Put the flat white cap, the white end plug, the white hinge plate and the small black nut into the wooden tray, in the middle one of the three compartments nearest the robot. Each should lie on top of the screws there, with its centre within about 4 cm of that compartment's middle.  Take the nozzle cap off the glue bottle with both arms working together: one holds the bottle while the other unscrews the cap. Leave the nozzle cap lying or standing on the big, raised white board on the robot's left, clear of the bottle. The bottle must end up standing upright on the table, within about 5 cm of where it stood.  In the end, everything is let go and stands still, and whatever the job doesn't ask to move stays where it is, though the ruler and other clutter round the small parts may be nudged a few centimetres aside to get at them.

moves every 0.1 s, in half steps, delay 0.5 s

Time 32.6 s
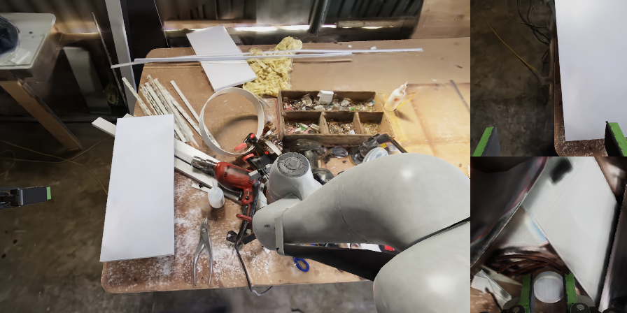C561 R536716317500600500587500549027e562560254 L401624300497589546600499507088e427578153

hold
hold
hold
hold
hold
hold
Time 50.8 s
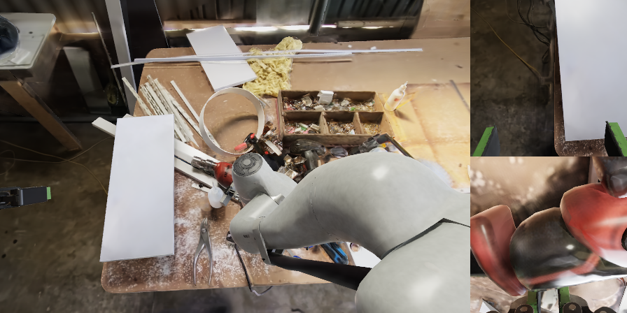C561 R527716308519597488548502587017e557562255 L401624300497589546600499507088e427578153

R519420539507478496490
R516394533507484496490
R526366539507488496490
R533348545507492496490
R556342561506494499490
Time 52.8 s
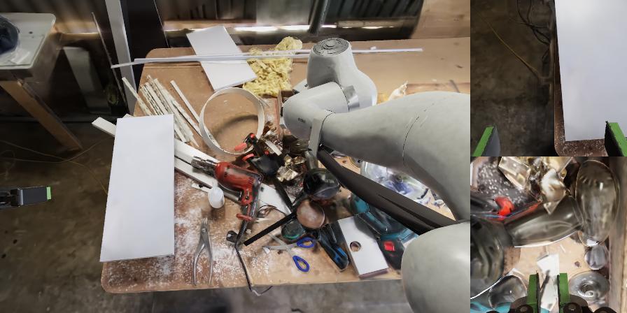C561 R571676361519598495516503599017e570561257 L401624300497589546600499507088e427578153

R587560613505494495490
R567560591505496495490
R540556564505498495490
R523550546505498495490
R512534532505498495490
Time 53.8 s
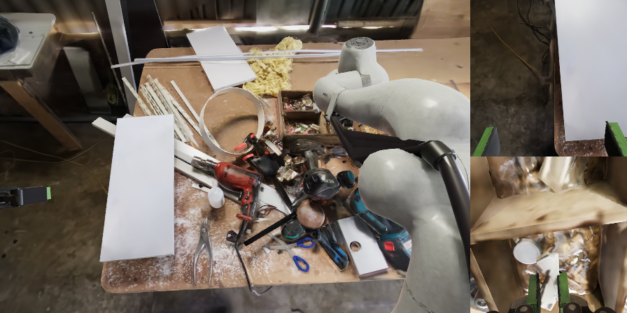C561 R602703395519598494509504600017e579591289 L401624300497589546600499507088e427578153

R510496516505500495490
R510496516505500495490
R510492516507500494490
R510486516505500495490
R509486510505500495490
R503488505
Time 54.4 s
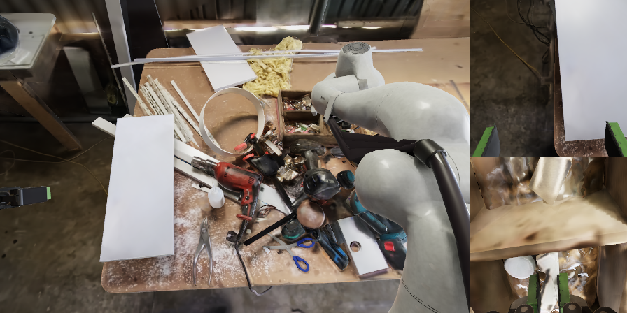C561 R602707396519598495508504600017e579594290 L401624300497589546600499507088e427578153

R500492500
R499496496
R501496494
R503498493
R503498493
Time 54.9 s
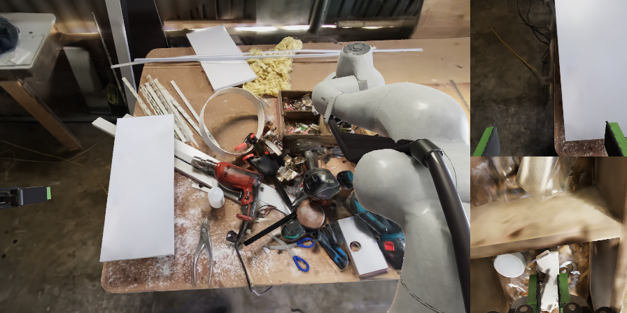C561 R603707398520598497508501600017e579594291 L401624300497589546600499507088e427578153

R503498493
R503498493
R501498494
R501498494
R499498494
R499498496
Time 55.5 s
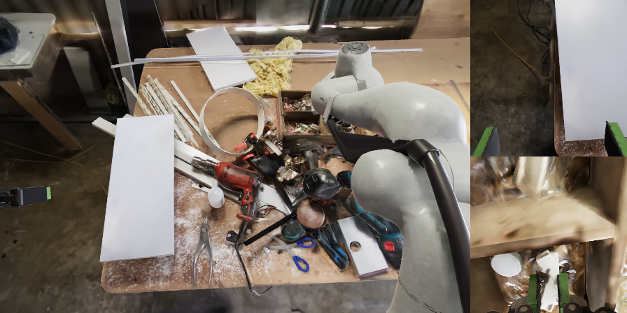C561 R603707398521598498508501600017e578594291 L401624300497589546600499507088e427578153

hold
hold
hold
hold
hold
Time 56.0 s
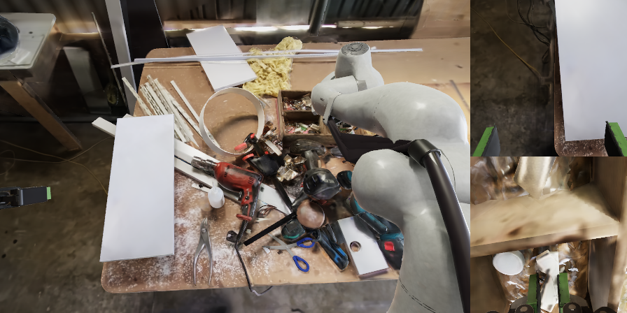C561 R603706398522598497508501600017e578594291 L401624300497589546600499507088e427578153

R499500502500500500514
R499500502500500500509
R499500502500500500509
hold
hold
hold
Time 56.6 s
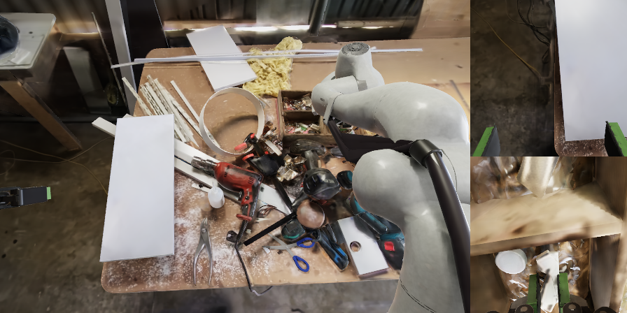C561 R603706397522598497508501600017e578593290 L401624300497589546600499507088e427578153

hold
hold
hold
hold
hold
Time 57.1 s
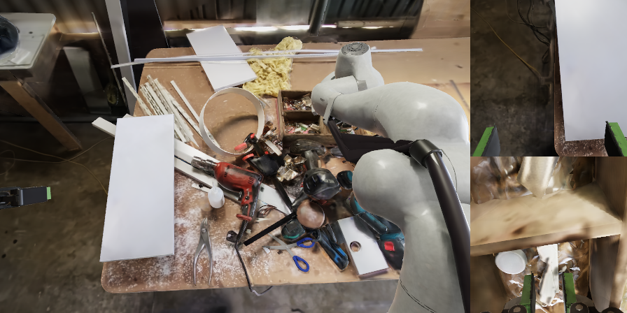C561 R603706397522598497508501600026e578593290 L401624300497589546600499507088e427578153

hold
R502496501
R502492501
R500470500
R500450498
R488422482499502502500
R476402467497506503500
R450396436497512505500
R429400408498516509500
R402412375498522511500
R387422352497526513500
R375434337497530515500
R371442329498530517500
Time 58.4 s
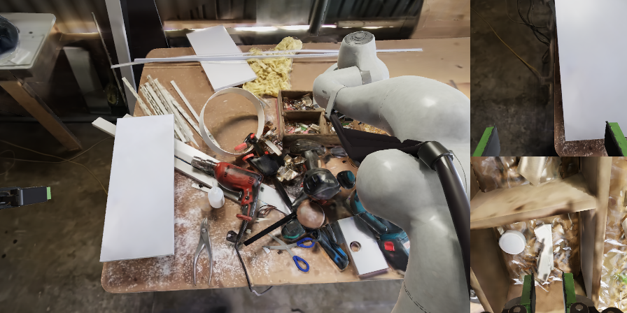C561 R602696398522598499510499600026e578588287 L401624300497589546600499507088e427578153

R372456327500532516500
R375468328500532516500
R373484331502532516500
R373494337504534518500
R373506339504534518500
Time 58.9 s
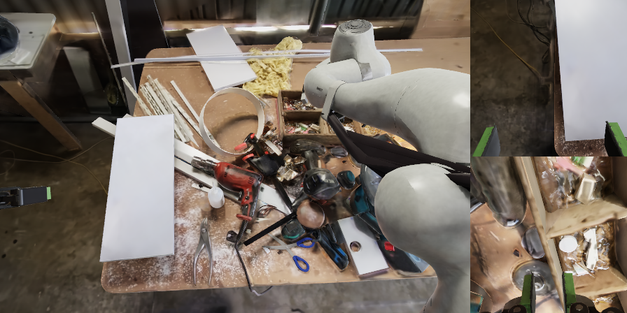C561 R584680381517598497524499597026e574571272 L401624300497589546600499507088e427578153

R376512340504534518500
R379524346504534518500
R382532349506532517500
R385546353506532517500
R386556357506532517500
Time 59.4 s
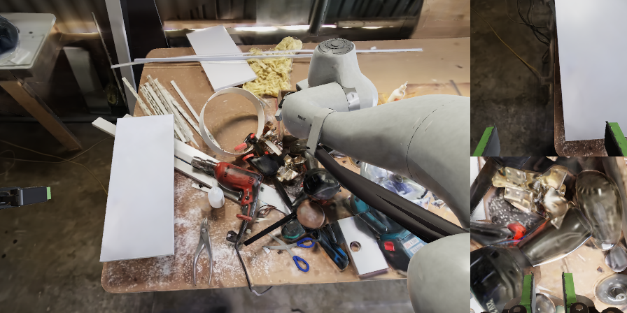C561 R558675351509599494544501590026e569558249 L401624300497589546600499507088e427578153

R391560363504532518500
R397560370504532516500
R414548391503528514500
R430538412503524512500
R453520441502518510500
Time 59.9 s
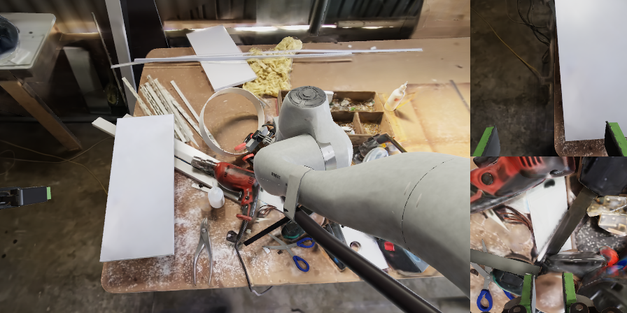C561 R537681327502600496558503581026e567553235 L401624300497589546600499507088e427578153

R471506464502514508500
R486496483502510508500
R492492492502508508500
R495490495501506506500
R495490495503504505500
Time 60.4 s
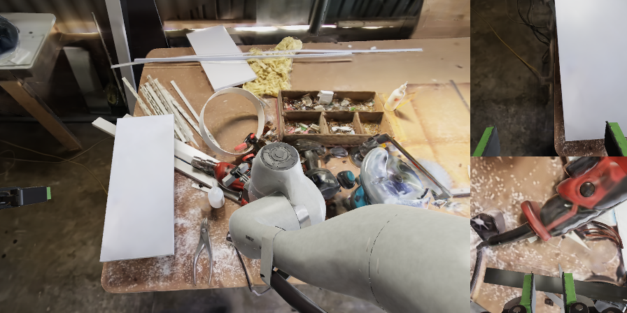C561 R519693306495600497570505571026e565553229 L401624300497589546600499507088e427578153

R495490495503504505500
R495490495501504506500
R496490493
R499492494
R501494498
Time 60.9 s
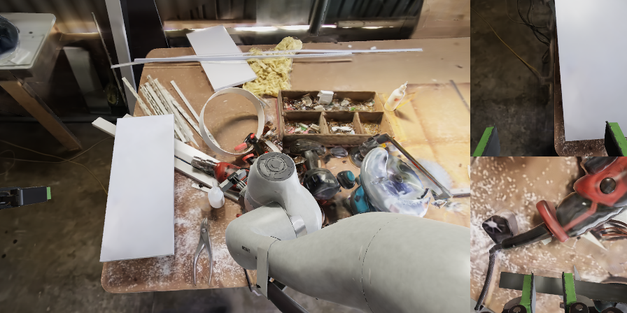C561 R517695304494600498572506569026e564553229 L401624300497589546600499507088e427578153

R504498499
hold
R503502503
hold
hold
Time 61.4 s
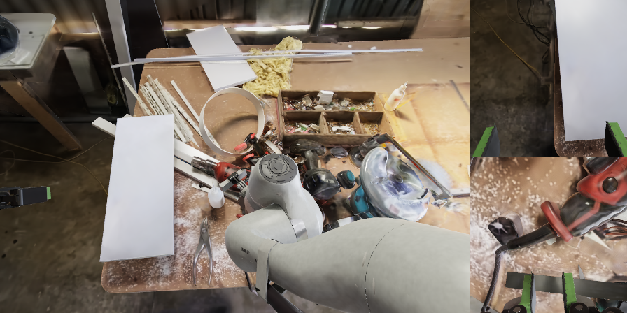C561 R516694303492600499573507568026e565553227 L401624300497589546600499507088e427578153

R496502501
R496502501
R496502501
R496502501
hold
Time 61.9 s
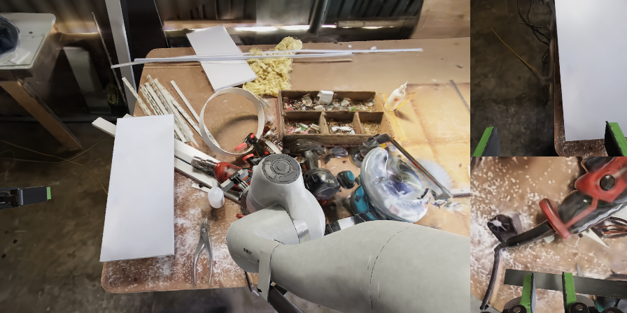C561 R517693303492600499573507568026e565552226 L401624300497589546600499507088e427578153

R496508501
R496514501
R494540501500496500500
R492564502502494500500
R492584500502494500500
R493592497
R493582497
R494570499
R494556501
R493544504
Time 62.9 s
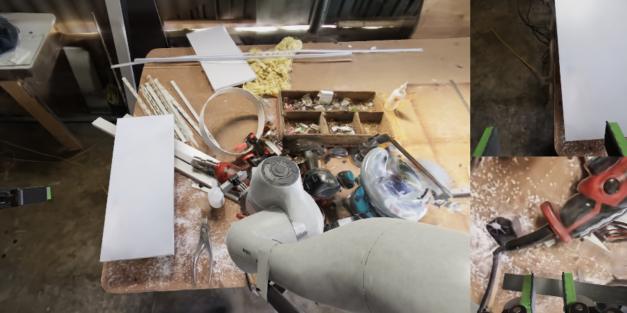C561 R517698303491600500572507569026e564553231 L401624300497589546600499507088e427578153

R493534506
R491526506
R491524506
R492526508
R493528506
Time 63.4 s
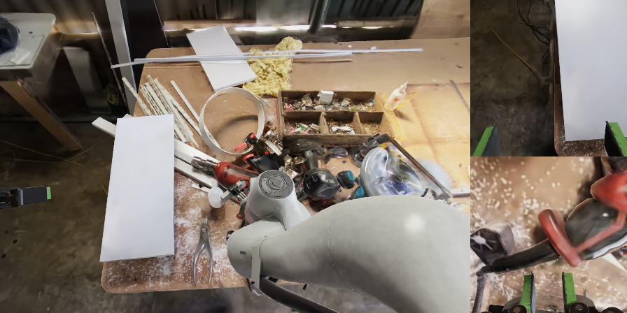C561 R516709302491600499571507570026e560556241 L401624300497589546600499507088e427578153

R493524506
R493522506
R494518508
R493514506
R495514505
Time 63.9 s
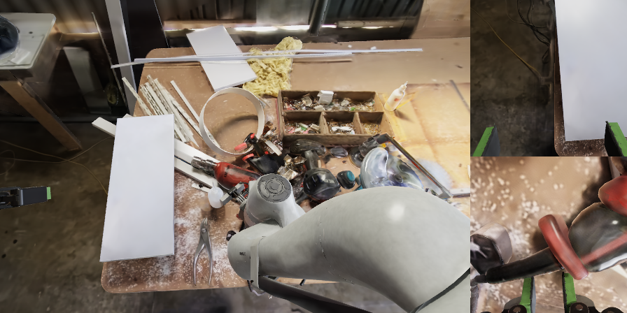C561 R516713301491600499570507571026e558557246 L401624300497589546600499507088e427578153

R495512503
R495512503
R497512503
R497510503
R497508503
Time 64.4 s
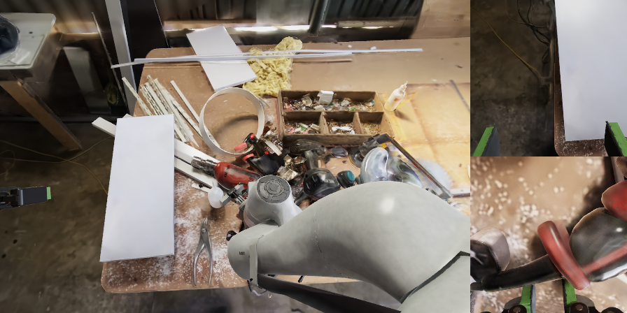C561 R516715302491600499570507571026e558558248 L401624300497589546600499507088e427578153

R499504502
hold
hold
hold
hold
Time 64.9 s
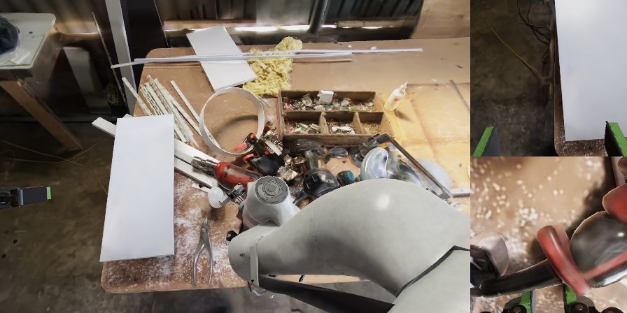C561 R515716302492600499571506571026e557559249 L401624300497589546600499507088e427578153

R500500498500498500474
R500500498500498500474
R500500498500498500475
R501500498500498500485
R501500498500498500486
R501500498500498500485
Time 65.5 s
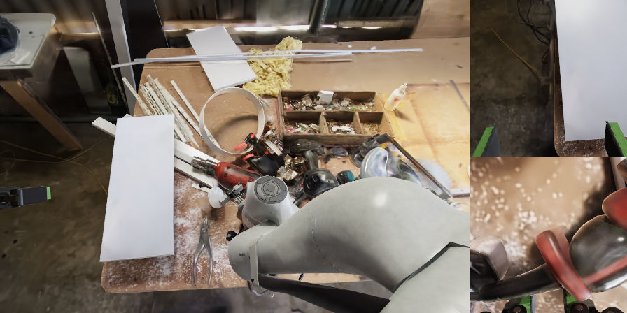C561 R515716302492600499571506570026e557559250 L401624300497589546600499507088e427578153

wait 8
R501498498
R501496498
R504480499
R506464499
R511430502
R515398503
R527368518500506500490
R537352532502510501490
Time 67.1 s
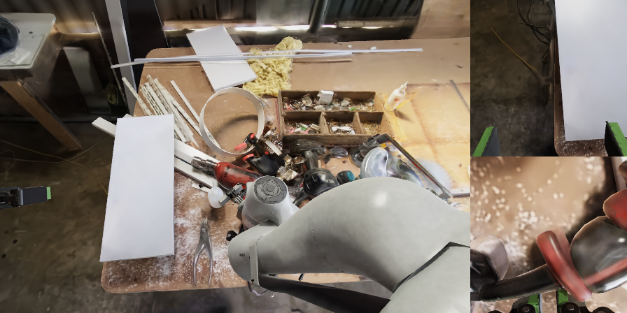C561 R515716302492600499570506571015e557559249 L401624300497589546600499507088e427578153

R559356558502516501490
R576368577503522503490
R593384599501526504490
R603398613499530504490
R608410624499530502490
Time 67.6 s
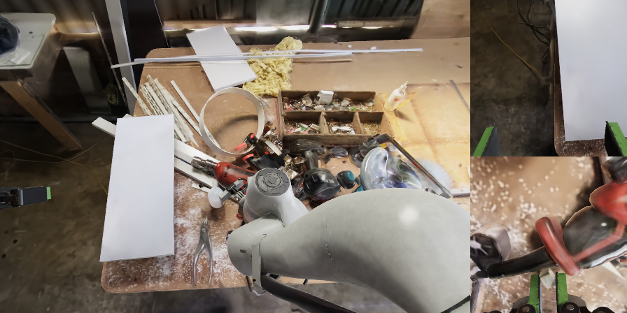C561 R518705304493600498570506571015e561556240 L401624300497589546600499507088e427578153

R609418628498530500490
R610432632498530500490
R611446636498530500490
R612466642496530501490
R615480645496530501490
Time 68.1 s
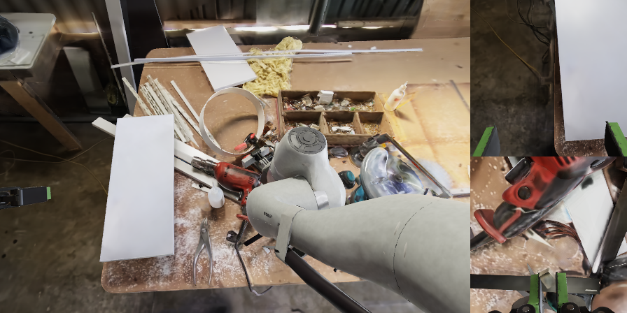C561 R532687319492600501579505561015e568553229 L401624300497589546600499507088e427578153

R616490649494532501490
R616496651494532499490
R614504652496532499490
R612512652496534499490
R612526650496534501490
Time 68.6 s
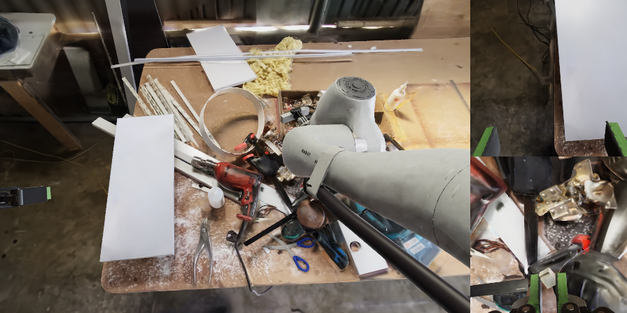C561 R554676342492600504589505545015e571554236 L401624300497589546600499507088e427578153

R611536648496536501490
R609546647496536501490
R605550646497536503490
R592556636497534505490
R580558627499530506490
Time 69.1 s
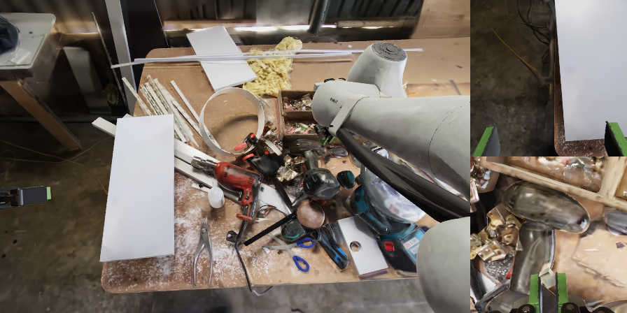C561 R576678367493600505596505528015e574561256 L401624300497589546600499507088e427578153

R557562602499524506490
R539564579499520506490
R517558554499516506490
R504552536499512506490
R498536525501510506490
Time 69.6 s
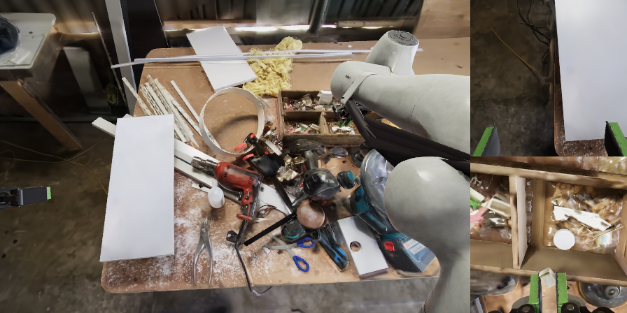C561 R597689389496600505599503511015e579577277 L401624300497589546600499507088e427578153

R495524522503510505490
R497510521503510505490
R494500520503510505490
R494498520503508505490
R494498518503508505490
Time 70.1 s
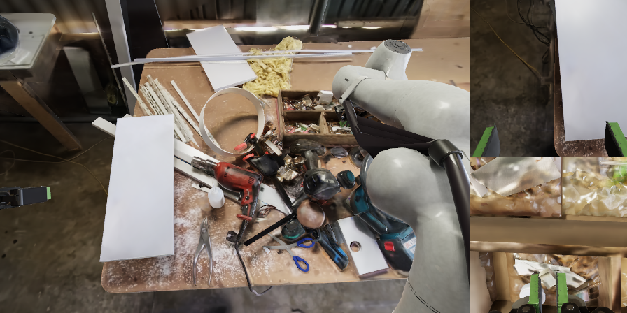C561 R604704398496600504600504505015e583591289 L401624300497589546600499507088e427578153

R494498518503508505490
R496498517503508505490
R496496517503508505490
R495498515503508505490
R495496515503508505490
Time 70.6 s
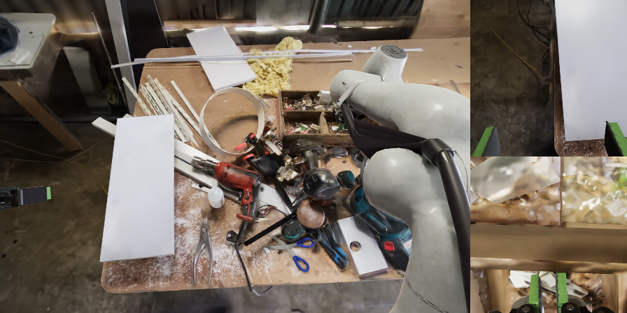C561 R604708399496600503600503504015e583594290 L401624300497589546600499507088e427578153

R497496515503508505490
R498496511501506504490
R500496508
R500498502
hold
R499500496
R499500494
R499500494
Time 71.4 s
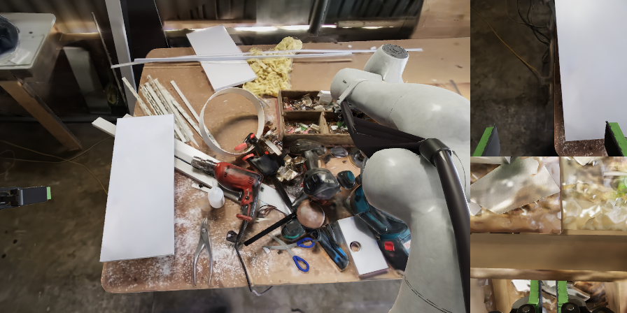C561 R604708401494600505600506501015e583595291 L401624300497589546600499507088e427578153

R499500494
R499500496
hold
hold
hold
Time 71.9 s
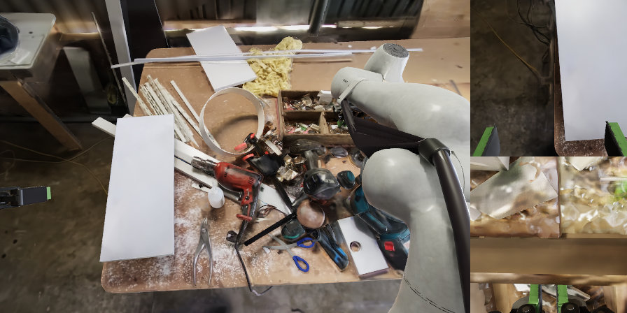C561 R604707402494600505600506500015e584596291 L401624300497589546600499507088e427578153

R498498499500500500514
R498498500502500500514
R498500500502500500514
R500500498500500500506
hold
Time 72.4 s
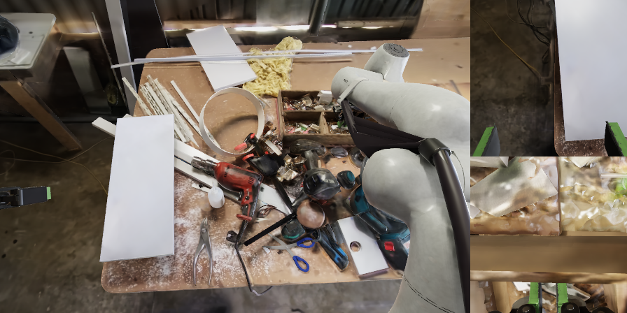C561 R604708401494600505600506500015e584596291 L401624300497589546600499507088e427578153

hold
hold
hold
hold
hold
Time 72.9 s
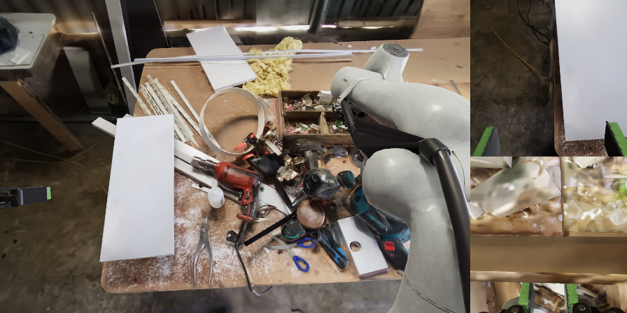C561 R603707401494600505600506500028e584595291 L401624300497589546600499507088e427578153

hold
R501496498
R501492498
R501470498
R500450498
R488422493
R476400487498502499500
R444398470494506499500
R416406456492508500500
R378430438487512499500
R356450423485514497500
R344464414483516498500
R343472410483516496500
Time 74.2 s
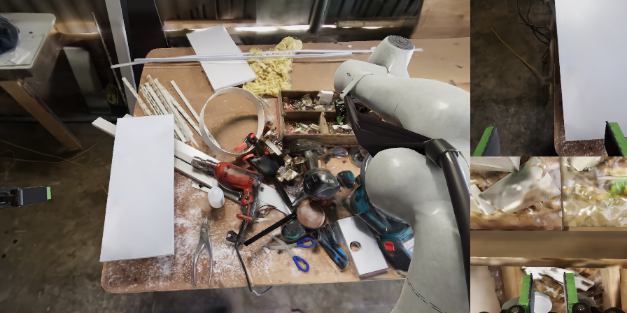C561 R603700402493600505600507499028e583592289 L401624300497589546600499507088e427578153

R347474409483516496500
R353476410485516495500
R356478413485518495500
R356482413485518495500
R356484415485518497500
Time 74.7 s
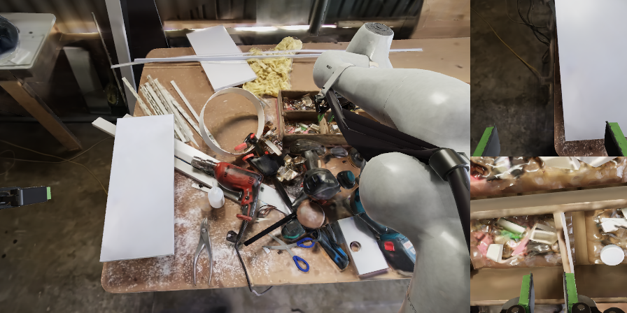C561 R578690394491600499599509490028e575582283 L401624300497589546600499507088e427578153

R355486417485518497500
R353488420485518497500
R350490421485518499500
R348494421484520502500
R346496422484520502500
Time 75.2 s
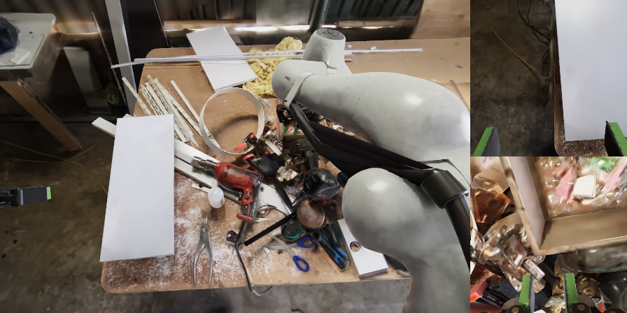C561 R547689380490599489597508477028e565576277 L401624300497589546600499507088e427578153

R349502425484520502500
R347506427484520502500
R350512433486520501500
R356518438486518501500
R376516454488516501500
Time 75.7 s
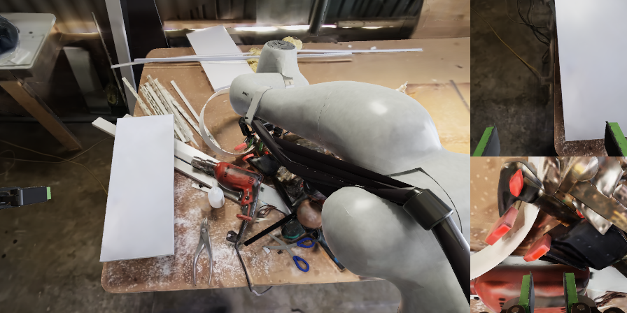C561 R518690366489598481594504466028e557575274 L401624300497589546600499507088e427578153

R394512470490514502500
R425508489494510501500
R451502501497508503500
R471498509
R482496510
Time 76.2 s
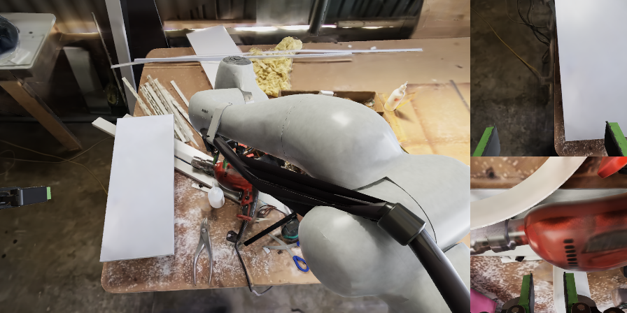C561 R490692350485595473589501455028e549576272 L401624300497589546600499507088e427578153

R486494511
R486494511
R486494511
R488494509
R490496509
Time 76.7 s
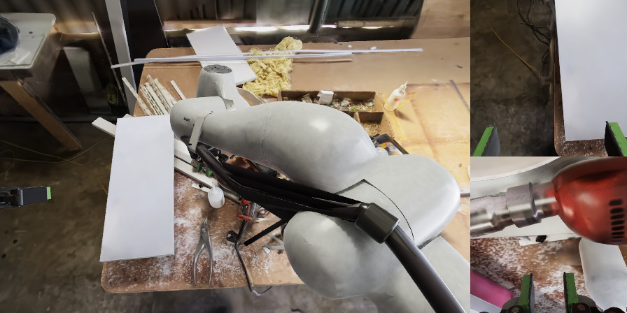C561 R479694346484594471587500451028e545579273 L401624300497589546600499507088e427578153

R493498506
R496500501
hold
hold
hold
hold
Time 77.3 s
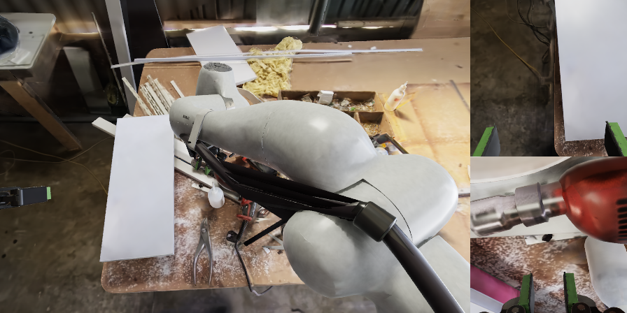C561 R478694347482594471586501450028e545579273 L401624300497589546600499507088e427578153

hold
hold
hold
hold
hold
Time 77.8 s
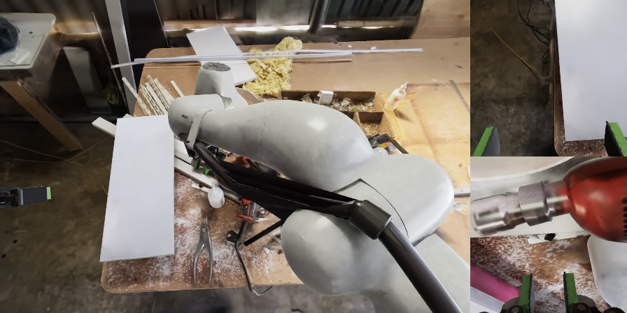C561 R477694347482594471586501450028e544580274 L401624300497589546600499507088e427578153

hold
R500504498
R499510496
R495532489
R491556481
R489576478501500498500
R489584478
R490574482
R490562486
R493548489
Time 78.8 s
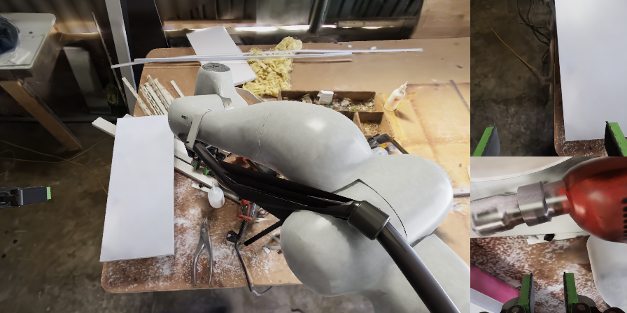C561 R477695347483594470586500450028e544580274 L401624300497589546600499507088e427578153

R494538491
R496532493
R497526495
R497524495
R496524493
